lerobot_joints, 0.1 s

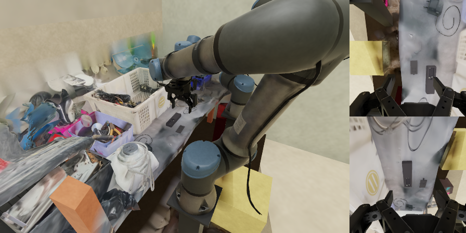R joints -45 -71 -141 -40 107 136, 295 -108 149, -1 42 -91, -100 -1 0, 87. L joints -122 -74 -130 -66 90 -123, 220 33 149, 0 0 -100, 100 1 0, 87. Camera -114 703 627, 40 -72 -57, -87 -49 1
{"right_j1.pos": -45.2, "right_j2.pos": -70.8, "right_j3.pos": -141.3, "right_j4.pos": -40.1, "right_j5.pos": 107.4, "right_j6.pos": 136.3, "right_grip.pos": 100, "left_j1.pos": -122.3, "left_j2.pos": -74.1, "left_j3.pos": -129.7, "left_j4.pos": -66.4, "left_j5.pos": 90.0, "left_j6.pos": -123.5, "left_grip.pos": 99}

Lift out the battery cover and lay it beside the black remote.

{"right_j1.pos": -45.1, "right_j2.pos": -70.1, "right_j3.pos": -140.9, "right_j4.pos": -41.0, "right_j5.pos": 107.5, "right_j6.pos": 136.4, "right_grip.pos": 100, "left_j1.pos": -122.3, "left_j2.pos": -73.8, "left_j3.pos": -129.0, "left_j4.pos": -67.2, "left_j5.pos": 89.9, "left_j6.pos": -123.5, "left_grip.pos": 100}
